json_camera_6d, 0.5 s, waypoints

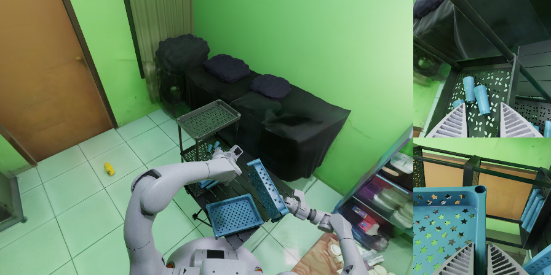R 298 294 1121, -90 -38 23, -2 54 84, 13. L 75 83 1136, -3 -15 99, 66 74 13, 40. Camera 1187, 2 -70 -72
{"right": {"position": [0.298, 0.294, 1.121], "rotation": [0.443, -0.749, 0.494, -0.016, 0.544, 0.839], "gripper": 0.013}, "left": {"position": [0.075, 0.083, 1.136], "rotation": [0.750, -0.657, -0.075, 0.661, 0.738, 0.135], "gripper": 0.040}}

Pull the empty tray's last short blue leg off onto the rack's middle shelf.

{"right": {"position": [0.298, 0.294, 1.121], "rotation": [0.442, -0.748, 0.495, -0.016, 0.545, 0.838], "gripper": 0.000}, "left": {"position": [0.084, 0.116, 1.094], "rotation": [0.755, -0.643, -0.128, 0.655, 0.749, 0.103], "gripper": 0.041}}
